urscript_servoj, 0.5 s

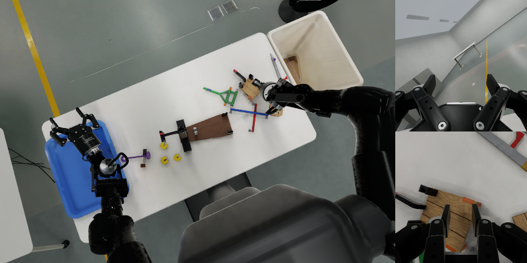R joints 61 -26 -27 64 -5 -25 -28, 427 -328 67, 42 -22 -88, -75 -64 -19, 31. L joints -31 9 -54 -22 -11 -32 -37, 539 455 228, 94 30 13, 32 -72 -62, 88. Camera 235 51 926, 11 -4 -99, -33 -94 0
servoj([1.0695, -0.4483, -0.4743, 1.1107, -0.0885, -0.4376, -0.4845]) # right
rq_move(167) # right
servoj([-0.5365, 0.1652, -0.9416, -0.3848, -0.1868, -0.5603, -0.6380]) # left
rq_move(0) # left

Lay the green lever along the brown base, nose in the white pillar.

servoj([1.1777, -0.2892, -0.5506, 1.1060, -0.0157, -0.3332, -0.5757]) # right
rq_move(166) # right
